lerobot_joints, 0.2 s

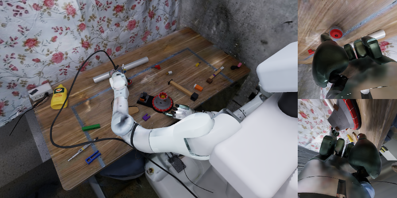R joints -55 -45 -78 -103 -98 -47 -21, 347 52 50, 65 46 -61, -33 -56 -76, 33, tips 41 -135 244, 42 -179 244, 37 -138 147, 59 -137 142, 72 -143 123. L joints 6 38 66 -72 19 12 -17, 713 116 82, 2 -27 -96, 100 3 1, 74, tips -41 131 233, -40 218 231, -9 153 138, 12 156 132, 27 165 118. Camera -57 482 1002, 47 -35 -81, -59 -80 0
{"right_j1.pos": -54.8, "right_j2.pos": -44.7, "right_j3.pos": -77.9, "right_j4.pos": -103.1, "right_j5.pos": -97.8, "right_j6.pos": -46.8, "right_j7.pos": -21.2, "right_grip.pos": 35, "right_thumb_x.pos": 41.1, "right_thumb_y.pos": -135.1, "right_thumb_z.pos": 243.7, "right_index_x.pos": 42.1, "right_index_y.pos": -178.5, "right_index_z.pos": 243.9, "right_middle_x.pos": 36.8, "right_middle_y.pos": -137.6, "right_middle_z.pos": 146.5, "right_ring_x.pos": 59.1, "right_ring_y.pos": -137.0, "right_ring_z.pos": 141.9, "right_little_x.pos": 72.5, "right_little_y.pos": -143.1, "right_little_z.pos": 123.0, "left_j1.pos": 5.8, "left_j2.pos": 37.8, "left_j3.pos": 65.8, "left_j4.pos": -71.6, "left_j5.pos": 18.8, "left_j6.pos": 11.8, "left_j7.pos": -17.1, "left_grip.pos": 77, "left_thumb_x.pos": -41.5, "left_thumb_y.pos": 130.8, "left_thumb_z.pos": 233.4, "left_index_x.pos": -40.0, "left_index_y.pos": 218.2, "left_index_z.pos": 230.5, "left_middle_x.pos": -9.2, "left_middle_y.pos": 153.0, "left_middle_z.pos": 137.5, "left_ring_x.pos": 12.3, "left_ring_y.pos": 155.6, "left_ring_z.pos": 131.6, "left_little_x.pos": 26.6, "left_little_y.pos": 165.2, "left_little_z.pos": 118.3}

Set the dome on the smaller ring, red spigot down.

{"right_j1.pos": -54.8, "right_j2.pos": -44.7, "right_j3.pos": -77.9, "right_j4.pos": -103.1, "right_j5.pos": -97.8, "right_j6.pos": -46.8, "right_j7.pos": -21.2, "right_grip.pos": 37, "right_thumb_x.pos": 41.3, "right_thumb_y.pos": -136.0, "right_thumb_z.pos": 243.5, "right_index_x.pos": 42.1, "right_index_y.pos": -178.1, "right_index_z.pos": 243.8, "right_middle_x.pos": 36.8, "right_middle_y.pos": -137.6, "right_middle_z.pos": 146.5, "right_ring_x.pos": 59.1, "right_ring_y.pos": -137.0, "right_ring_z.pos": 141.9, "right_little_x.pos": 72.5, "right_little_y.pos": -143.1, "right_little_z.pos": 123.0, "left_j1.pos": 6.0, "left_j2.pos": 36.3, "left_j3.pos": 65.9, "left_j4.pos": -69.2, "left_j5.pos": 18.8, "left_j6.pos": 11.8, "left_j7.pos": -16.0, "left_grip.pos": 80, "left_thumb_x.pos": -41.4, "left_thumb_y.pos": 131.1, "left_thumb_z.pos": 233.4, "left_index_x.pos": -39.8, "left_index_y.pos": 217.8, "left_index_z.pos": 230.6, "left_middle_x.pos": -9.2, "left_middle_y.pos": 153.0, "left_middle_z.pos": 137.5, "left_ring_x.pos": 12.3, "left_ring_y.pos": 155.7, "left_ring_z.pos": 131.5, "left_little_x.pos": 26.6, "left_little_y.pos": 165.2, "left_little_z.pos": 118.3}
